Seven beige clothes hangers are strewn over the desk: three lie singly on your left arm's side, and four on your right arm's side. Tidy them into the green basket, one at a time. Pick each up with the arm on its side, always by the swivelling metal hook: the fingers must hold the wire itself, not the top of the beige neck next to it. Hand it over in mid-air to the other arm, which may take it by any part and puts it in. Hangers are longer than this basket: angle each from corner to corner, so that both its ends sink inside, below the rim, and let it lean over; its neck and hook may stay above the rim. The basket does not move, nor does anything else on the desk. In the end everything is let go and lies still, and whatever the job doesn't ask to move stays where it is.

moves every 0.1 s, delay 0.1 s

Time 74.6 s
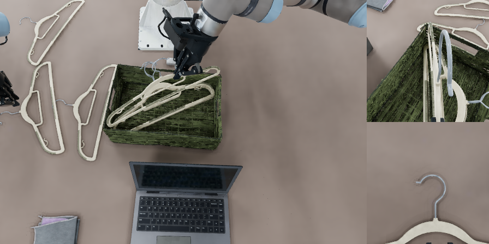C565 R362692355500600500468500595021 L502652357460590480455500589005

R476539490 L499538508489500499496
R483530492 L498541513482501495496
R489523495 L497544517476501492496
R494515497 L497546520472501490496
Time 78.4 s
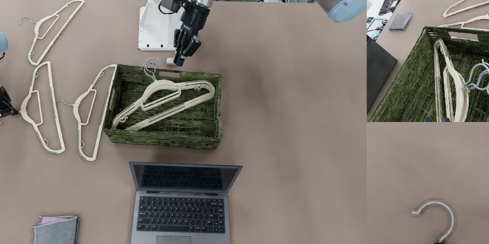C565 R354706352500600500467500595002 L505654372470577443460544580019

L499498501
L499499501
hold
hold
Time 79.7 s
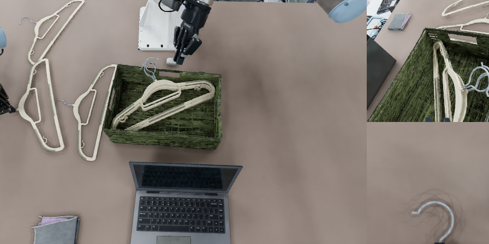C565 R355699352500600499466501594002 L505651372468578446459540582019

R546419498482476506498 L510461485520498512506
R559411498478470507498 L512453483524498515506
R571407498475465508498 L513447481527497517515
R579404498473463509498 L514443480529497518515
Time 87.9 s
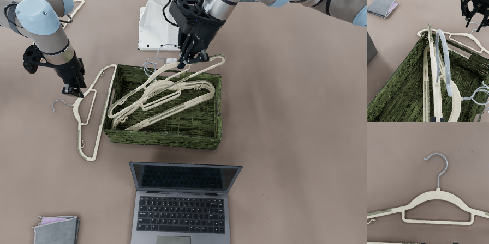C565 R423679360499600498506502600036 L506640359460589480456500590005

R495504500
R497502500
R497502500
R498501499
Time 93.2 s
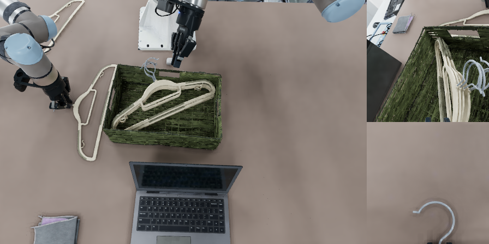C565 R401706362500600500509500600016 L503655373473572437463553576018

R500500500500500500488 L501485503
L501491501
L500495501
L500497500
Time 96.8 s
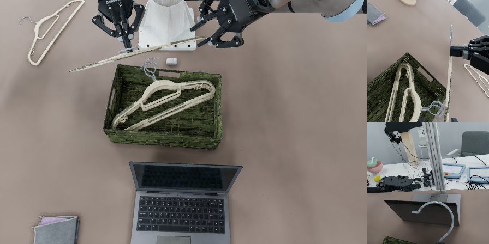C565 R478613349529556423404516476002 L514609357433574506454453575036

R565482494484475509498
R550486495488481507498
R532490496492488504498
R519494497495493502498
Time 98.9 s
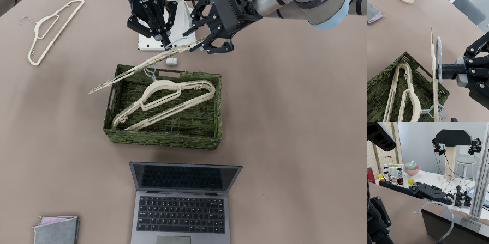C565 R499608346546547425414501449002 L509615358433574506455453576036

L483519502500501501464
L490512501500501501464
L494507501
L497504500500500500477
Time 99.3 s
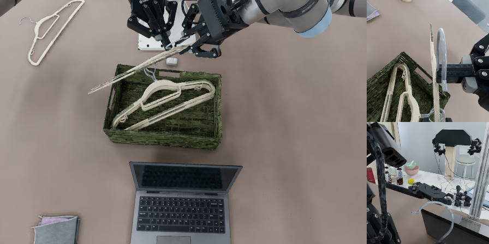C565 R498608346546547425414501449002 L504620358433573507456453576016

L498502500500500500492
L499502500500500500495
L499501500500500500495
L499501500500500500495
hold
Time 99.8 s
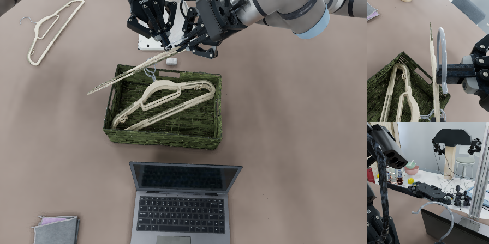C565 R498608346545547424414500449002 L504620358432573507456453576005

hold
hold
R501499501500500500534
R501499501500500500534
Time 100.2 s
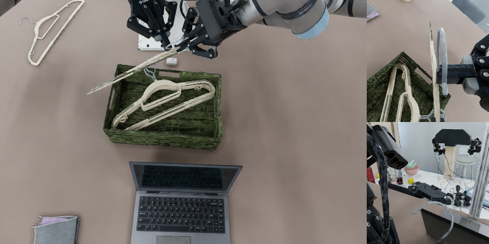C565 R498608346545547425414500449002 L504620358432573507456453576005

R500498502500500500534
R499497503500500500534
R490492515500501500526
R482486526500501500510
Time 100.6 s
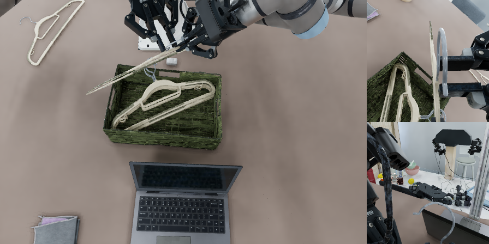C565 R498607347546547425414501449031 L503620358432573507456453576005

R469489537502506498500
R458493545504509496500
R445510550509518493500 L501500500500500499496
R435525552513525490500 L501501500499500498496
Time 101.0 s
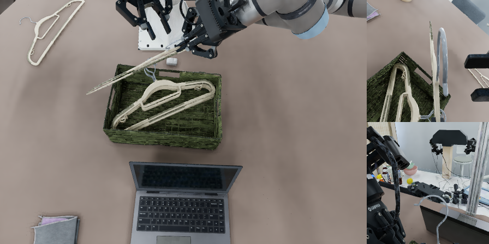C565 R493605355544548424412503452036 L503620358432573507456453576005

R425540555516533488500 L502504500496501495496
R417550557519538486500 L502505500492502493496
R412555559520541485500 L502514501486503488496
R410558560520542484500 L503521501481505483496
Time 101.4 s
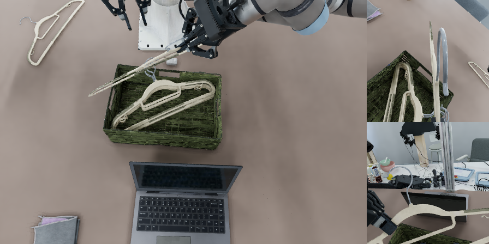C565 R476614369529555422404517476036 L504621358435576505455456578005

R407560561520543484500 L504532501478505480496
R405562563521545483500 L505540501476506478496
R402564565522546483500 L504543501478506479496
R399565567522547482500 L504543500480505482496
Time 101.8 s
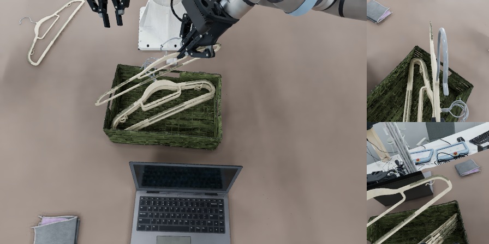C565 R456628383511565425406531513036 L505628358447585493453478585005

R398566568523548482500 L503536500485504486496
R397566569523549483500 L502529500489503490496
R399565568523548483500 L502521501493502493496
R402564567523547484500 L502514501496501496496
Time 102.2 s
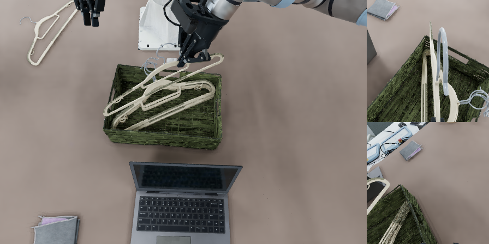C565 R433644400496578438424538553036 L505637358458589482455496589005

R404563566523547484500 L501509501498500498496
R405562566523546484500 L501505501
R405562566523546484500 L500503500
R405563566522545484500
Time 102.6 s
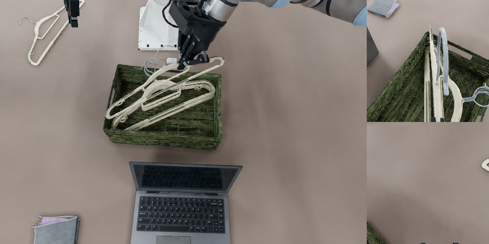C565 R411659417488590458457534584036 L505640358460589480455500589005

R406562564522545484500
R406561563522544484500
R413555558521541485500
R419550552519537487500
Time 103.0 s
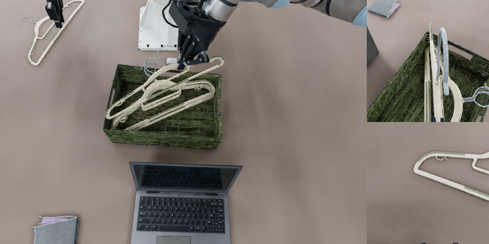C565 R390675434490597480495520598036 L505640358460589480455500589005

R432540542516531489500
R444533534513525491500
R459524524509518494500
R470517516506513496500
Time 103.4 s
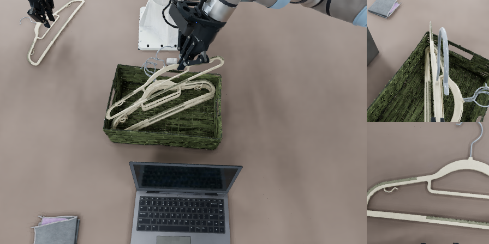C565 R374686445498600495524505597036 L505640358460589480455499589005

R481511509504508498500
R488506504502504499500
R492504502
R495502501
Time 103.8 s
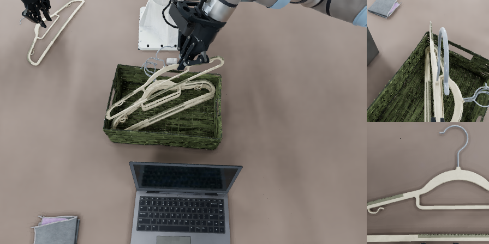C565 R369689449500600500532500595036 L505640358460589480455499589005

R496501500
R497501499
R497501499
R498501499
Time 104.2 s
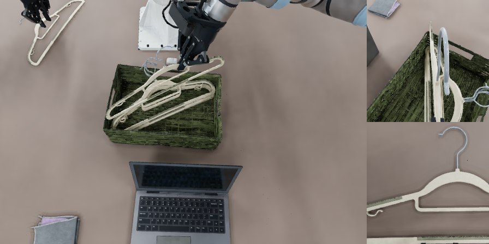C565 R368689449500600500532500595036 L505640358460589480455500589005

hold
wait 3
R496502503 L500507500500501499496
R491505507 L500515500
R480511514500500500495 L497526498
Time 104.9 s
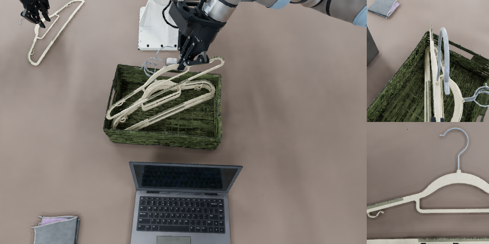C565 R368689449500600500532500595036 L505640358460589480455500589005

R472515520500500500495 L494535497501500498496
R465519525500500500484 L491540495
R460522528500500500484 L489542494
R458523530500500500486 L492540496499500501496
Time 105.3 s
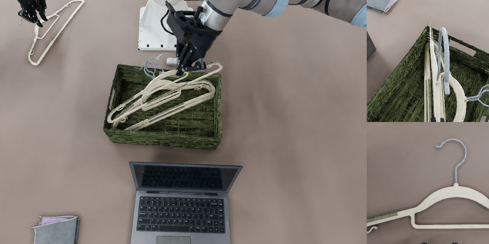C565 R362693453500600500532500595033 L504647357461590481455500589005

R457524531500499500489 L495538498498500502496
R457524531500499499494 L497534503492501501496
R457524531 L499533508487501498496
R463521527 L498531513480501494496
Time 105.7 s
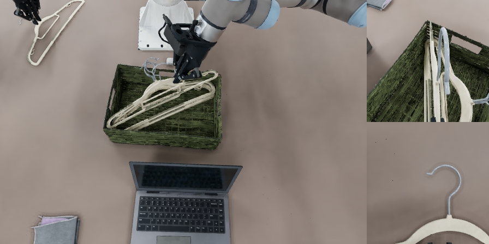C565 R351699461500600500532500595020 L502656357460589479455501589005

R468517523 L497530516475501491496
R478512516 L496528519471501489496
R485508511 L495527520469501488496
R491505507 L495526520469501488496
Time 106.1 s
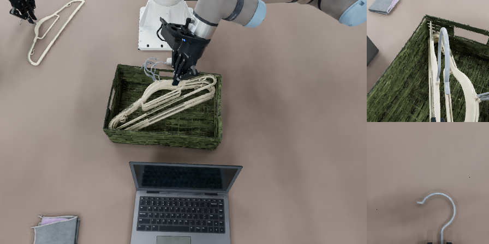C565 R344703467500600500531500595020 L502664360465586462457521588005

R495503504 L495524520470501489496
R497502502 L496519517476501491496
L498516513481501493496
L499510509488500495496
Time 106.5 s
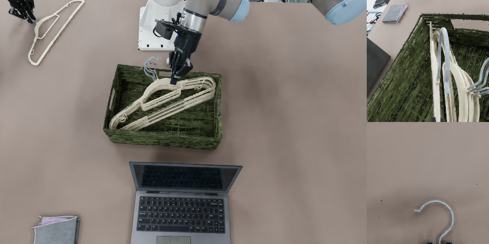C565 R342704468500600500531500595020 L501669364472577443460545580005

L500506505493500497496
L500504503496500498496
L500503502
L501502501
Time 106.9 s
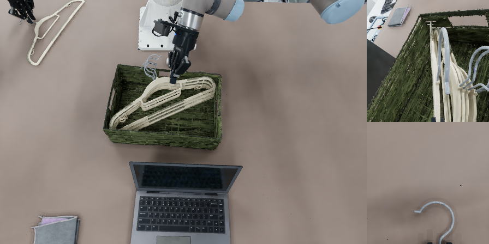C565 R342704468500600500531500595020 L500671366474573437462553576005

hold
hold
hold
hold
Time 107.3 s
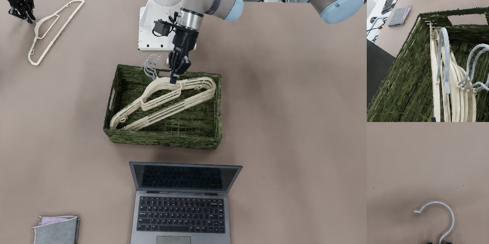C565 R342704468500600500531500595020 L500672366474572436462554576005

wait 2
R501502500 L499500500501500500514
R501504500 L499500500501500500514
R501505499 L500499500500500500514
R501505499 L500497500500500501514
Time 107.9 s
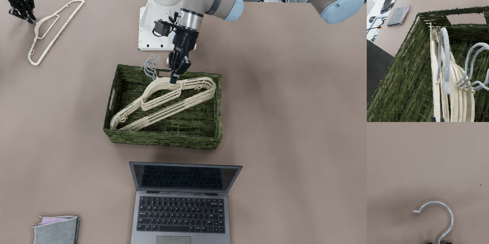C565 R342704469500600500531500595020 L500672367474573436463553576009

R500504499 L502490506
R500503499 L504484511
R500502499 L507475516
L508469520
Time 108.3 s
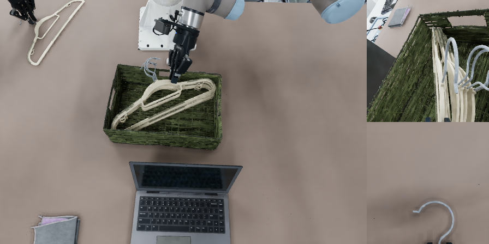C565 R342705468500600500531500595020 L501670367474573436462553576019

R500501500 L508455520
R500501500 L507444519
L505445515
L504450512
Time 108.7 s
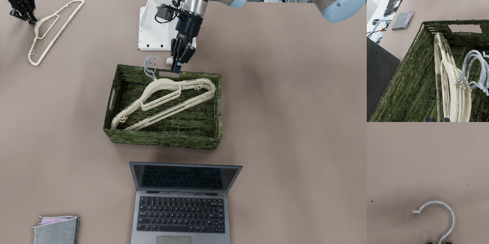C565 R342706468500600500531500595020 L503660372473573436462553576019

R500501500500500500480 L503463509
R500500500500500500480 L501475506
R500500500500500500480 L501485504
L500492503
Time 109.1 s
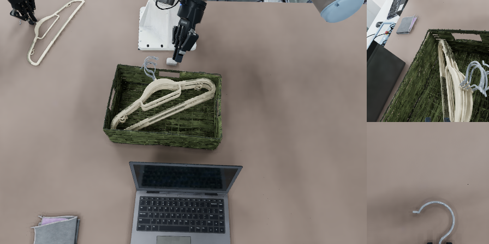C565 R342706468500600500531500595016 L504650374474573436462553576019

R500500500500500500488 L500496502
L499498502
hold
hold
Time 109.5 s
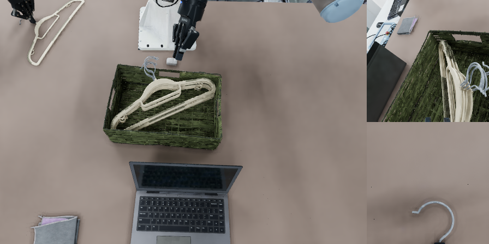C565 R342706468500600500531500595002 L504649374474573436462553576019

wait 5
R505495498 L501498498501500500500
R510491495 L501496498503499501500
R521481491 L502493496505499502500
R530473486 L504490494506499504500
R541461477498496502498 L505485492509499506500
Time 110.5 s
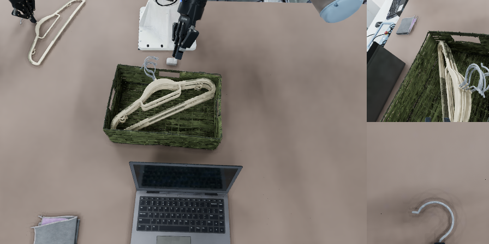C565 R344704467500600500531500595002 L504648374473574438462551577019

R550453468496493503498 L506481490512499508500
R557445453492484507498 L508475488516499510505
R562439442488477509498 L510470486519498512505
R565434431485470512498 L511465484522498514507
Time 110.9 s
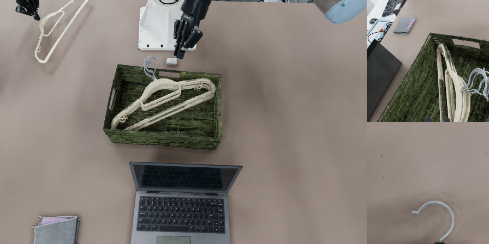C565 R355694460498600497525504597002 L505644372469577445458541581019

R567431424483465514498 L512461483524498515507
R569428420481463515498 L512459483526498516513
R570427418481462516498 L512457482526498516512
R570426417480461516498 L512456482527498516511
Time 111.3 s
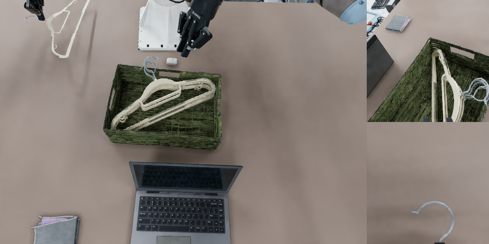C565 R371678443490598481497519598002 L507636368461583460453519586025

R570425416480461516498 L512456482527498516511
R570425416480461516498 L513457482526498516500
R570424416480461516498 L513457482526498516500
R571424416480461516498 L512460483524498515500
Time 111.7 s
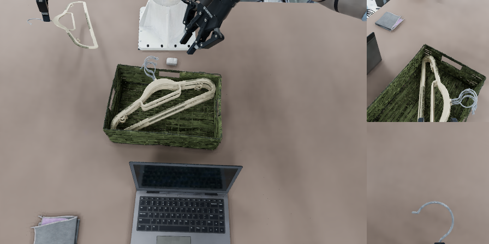C565 R388661423487591462463532587002 L510625364450584478451493587036

R571424416480461516498 L512462484523498514500
R571424416480461516498 L511466485521498513500
R572425417480461516498 L510469486519499511500
R575427418479461515498 L509474488516499510500
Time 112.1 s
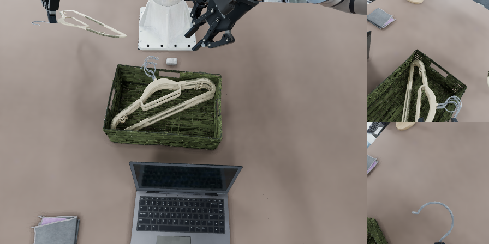C565 R405644403491582444433537564002 L512616360440580494452470582036

R578429420479461515498 L508478490513499508500
R584433423479461515498 L506483492510499506500
R588438425479461515498 L505487494508499505500
R595444429479462515498 L504491495505500503500
